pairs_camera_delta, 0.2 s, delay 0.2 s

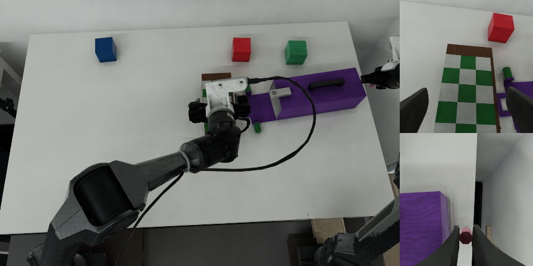R 460 -139 869, 1 -6 100, 100 -9 -2, 13. L 45 -81 843, -2 -46 89, 99 -11 -4, 88. Camera 853, 0 -37 -93

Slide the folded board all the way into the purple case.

R: position x=+3 y=+3 z=+20 rotation rx=-0.2 ry=-1.3 rz=+0.5 grip=-13 | L: rotation rx=+0.0 ry=+0.0 rz=+0.1 grip=+1
